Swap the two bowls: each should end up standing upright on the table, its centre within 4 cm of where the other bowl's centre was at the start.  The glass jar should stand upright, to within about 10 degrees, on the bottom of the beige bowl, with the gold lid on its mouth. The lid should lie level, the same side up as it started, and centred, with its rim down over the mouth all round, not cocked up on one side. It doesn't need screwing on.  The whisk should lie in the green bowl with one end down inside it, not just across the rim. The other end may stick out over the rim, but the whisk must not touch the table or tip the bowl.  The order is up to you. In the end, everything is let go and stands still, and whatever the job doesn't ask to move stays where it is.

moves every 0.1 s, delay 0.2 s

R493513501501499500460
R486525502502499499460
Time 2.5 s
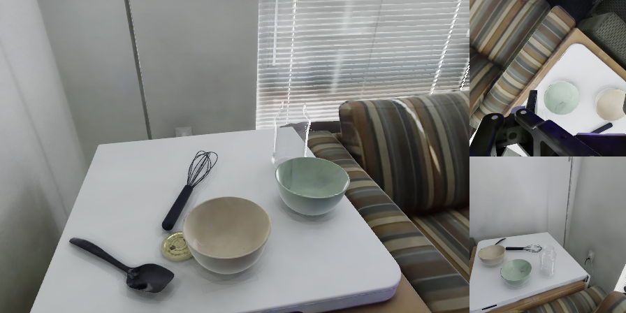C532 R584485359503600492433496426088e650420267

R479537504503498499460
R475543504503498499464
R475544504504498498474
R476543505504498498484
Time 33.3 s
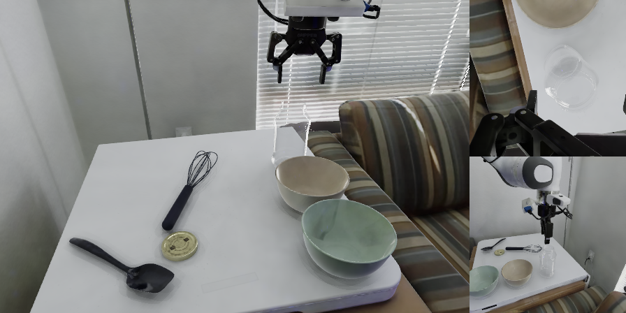C532 R534562419498600499400498503088e600457326

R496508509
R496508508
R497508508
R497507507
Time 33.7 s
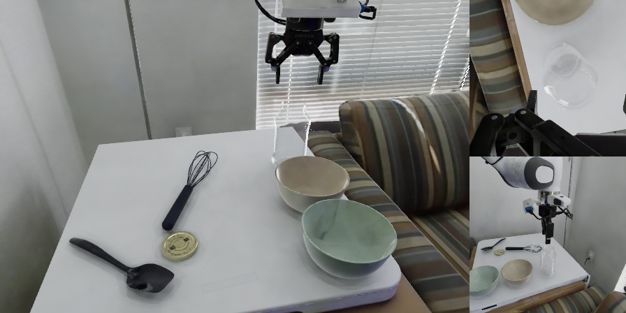C532 R534562420499600499400499503088e599459326

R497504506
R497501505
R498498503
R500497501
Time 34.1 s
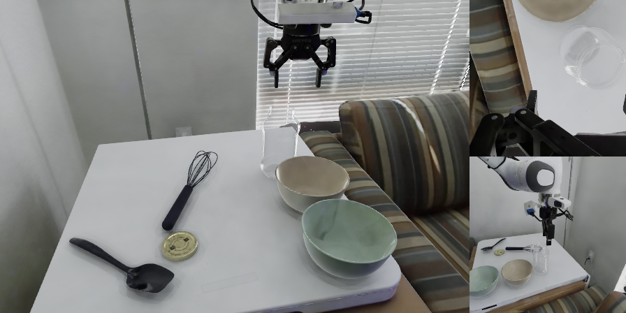C532 R533565422501600499400501502088e598461327

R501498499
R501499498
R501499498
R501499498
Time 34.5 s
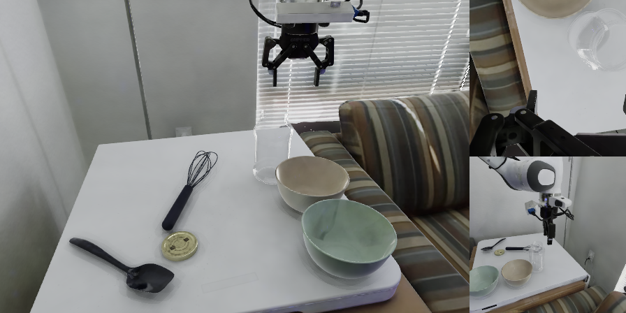C532 R533564422501600500400501502088e597462327

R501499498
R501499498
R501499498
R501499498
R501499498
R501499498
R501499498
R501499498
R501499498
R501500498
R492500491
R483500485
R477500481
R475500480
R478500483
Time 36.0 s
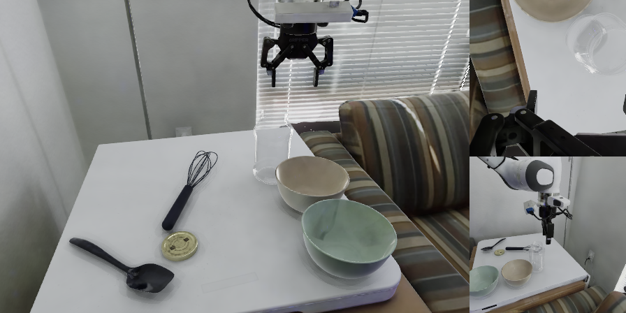C532 R530564420501600499400501502088e597461326

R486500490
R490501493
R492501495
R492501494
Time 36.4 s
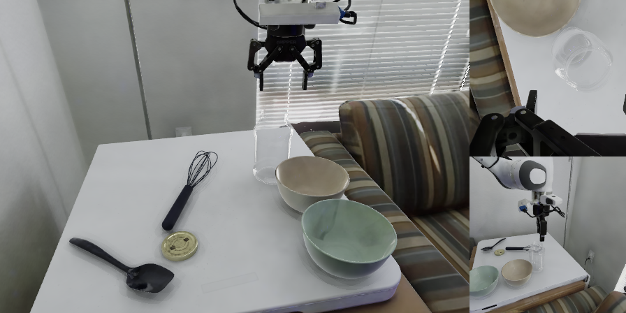C532 R524564415501600499400501502088e595461324

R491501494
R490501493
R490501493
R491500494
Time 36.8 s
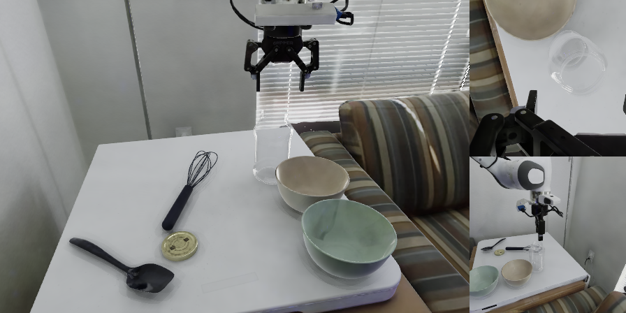C532 R523564413501600499400501502088e594461324

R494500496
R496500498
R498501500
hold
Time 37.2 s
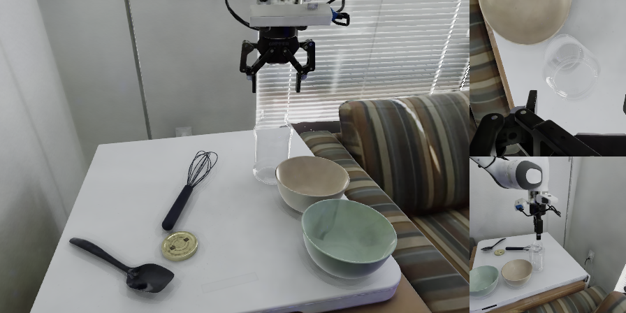C532 R521564412501600499400501502088e593461323

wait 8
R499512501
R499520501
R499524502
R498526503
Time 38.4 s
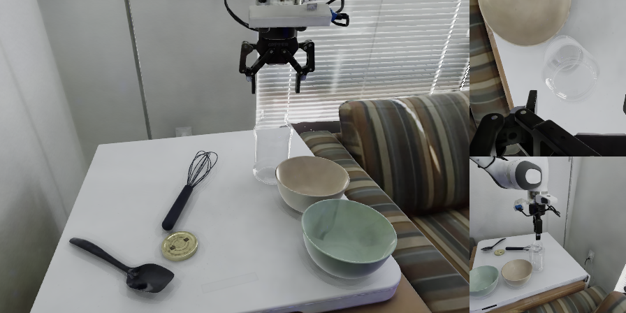C532 R521565411501600499400501502088e593461323

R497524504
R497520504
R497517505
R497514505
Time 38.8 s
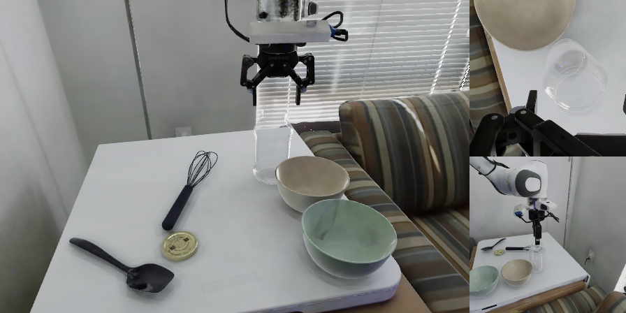C532 R521572410502600499400502502088e592463324

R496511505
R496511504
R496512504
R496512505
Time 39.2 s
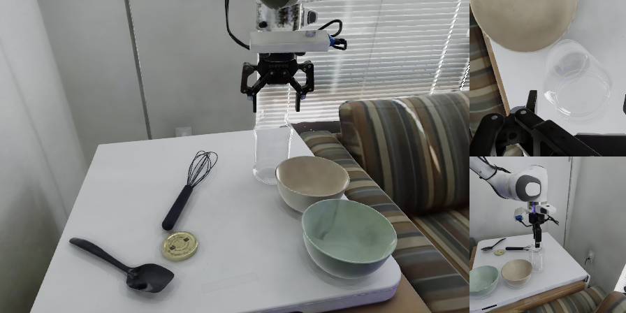C532 R521575410502600499400502502088e592465325

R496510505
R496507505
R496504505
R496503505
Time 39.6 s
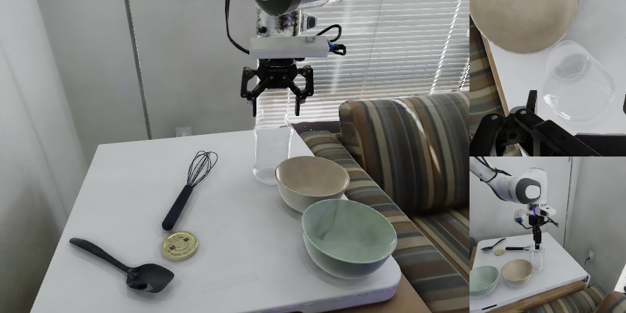C532 R521577410502600499400502502088e591466325

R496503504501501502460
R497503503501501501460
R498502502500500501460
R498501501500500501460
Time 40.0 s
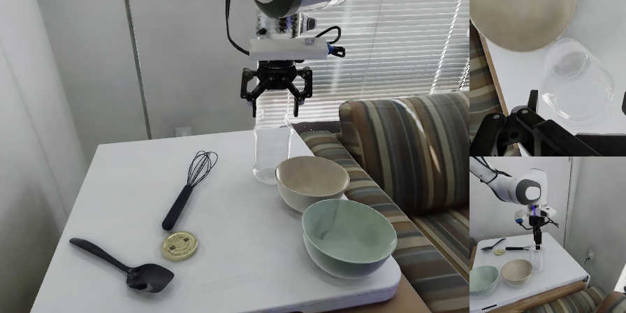C532 R521577411501600500400501502075e591466325

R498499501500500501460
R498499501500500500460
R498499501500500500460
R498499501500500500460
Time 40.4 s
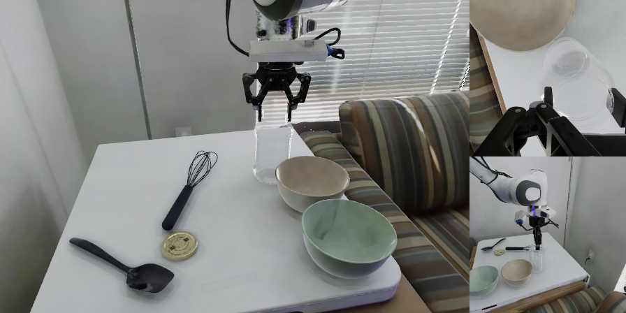C532 R521578411501600500400501502060e591467325

hold
hold
hold
hold
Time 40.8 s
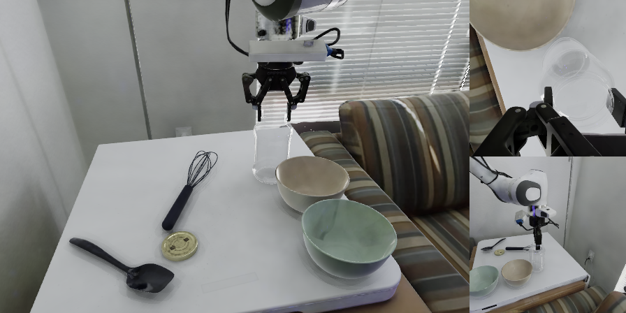C532 R520578412500600500400500502060e591467325

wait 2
R501499498
R501499498
R501499498
R501499498
R501499498
R501499498
R501499499
R502499499
hold
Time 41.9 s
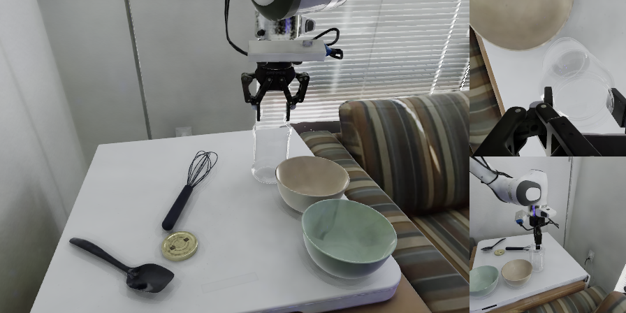C532 R520578412500600500400500502060e591467325

hold
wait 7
R500478500
R500456500
R500436499
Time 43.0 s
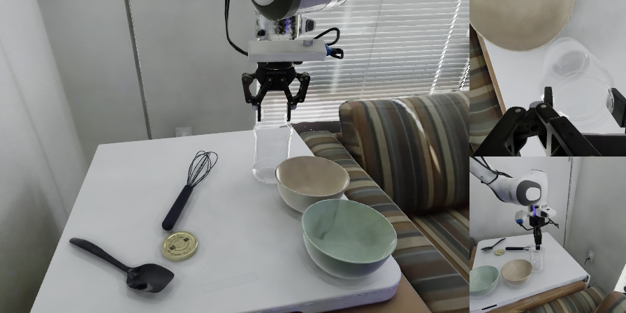C532 R520577412501600500400501502060e591466325

R500424499
R502421496
R505424494
R512447484
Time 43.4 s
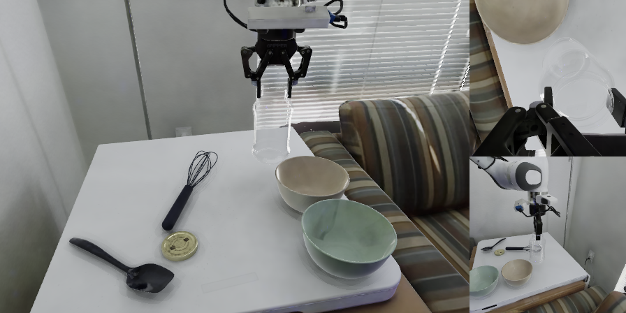C532 R520558412500600500400500502060e594459322

R518469475
R523494467
R528509461
R528515461
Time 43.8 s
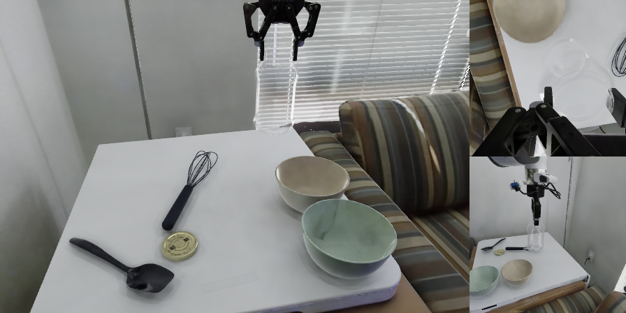C532 R522544407500600499400500502060e598450317

R528515461
R522509471
R520506473
R518504477503501501490
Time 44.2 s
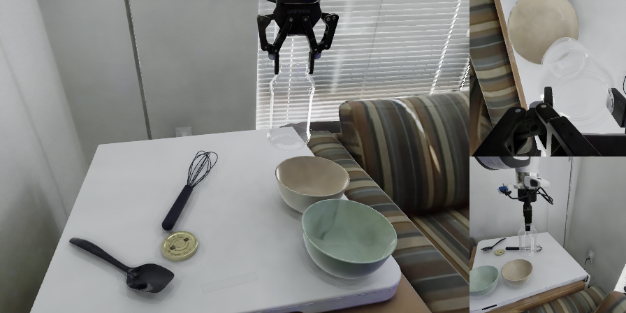C532 R529549397501600497400501502060e601443312

R517504479503501501490
R514503483503500501490
R511503486503500501490
R508503489503500501490
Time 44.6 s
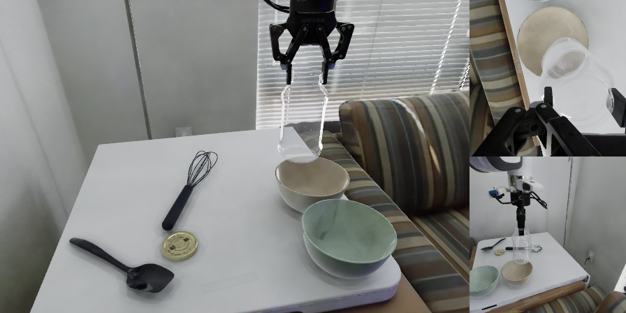C532 R533552391501600497400501502060e604439309

R506504491504500501490
R505504492504500501490
R505504492503500501490
R505503493503500500490
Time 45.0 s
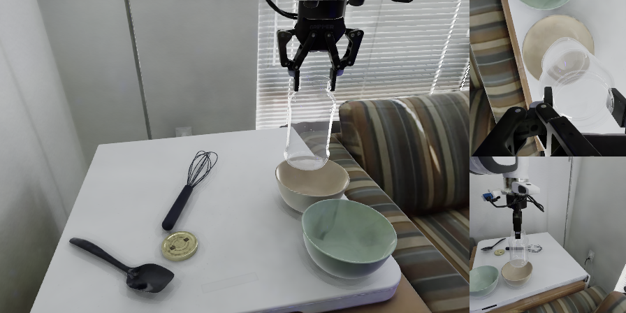C532 R536554388501600497400501502060e606437307

R504502493503500500490
R502500496504500501490
R501498498504500501490
R501497499504500501490
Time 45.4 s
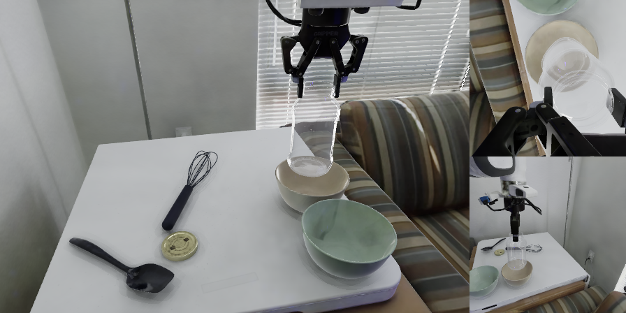C532 R537555386501600497400501502060e606436306

R500496500503500501490
R500496501503500500490
R500497501503500500490
R500497501
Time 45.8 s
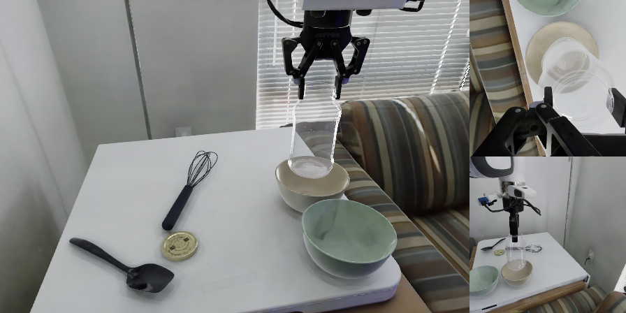C532 R537555386500600497400500502060e607436306

hold
hold
hold
hold
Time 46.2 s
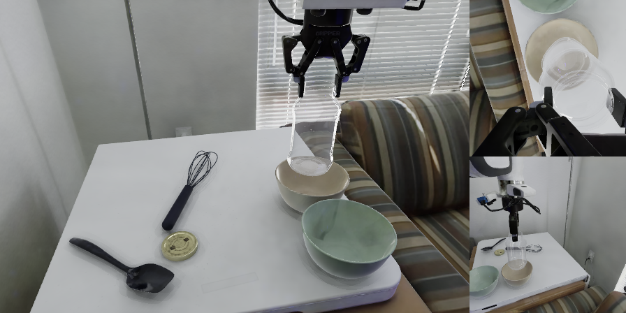C532 R537555386500600500400500502060e607435305

hold
hold
R500511499
R502521499
R503529498
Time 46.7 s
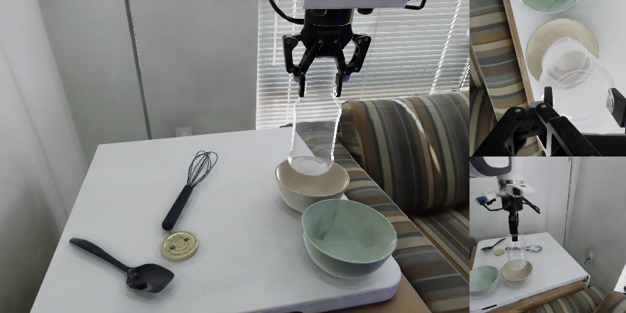C532 R537555386501600500400501502060e607435305

R503535499
R501536501
R499534502
R497524503
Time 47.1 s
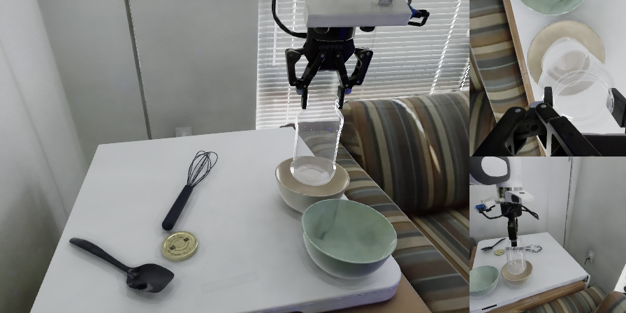C532 R539562384501600500400501502060e606436306

R497521503
R496519503
R496518503
R497518503
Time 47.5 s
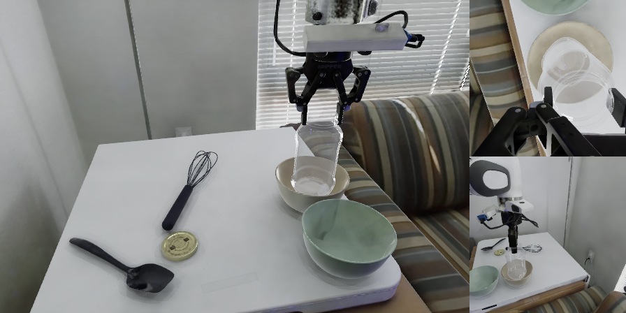C532 R539568385501600501400501502060e604439308

R497517502
R497516502
R497514502
R497514502
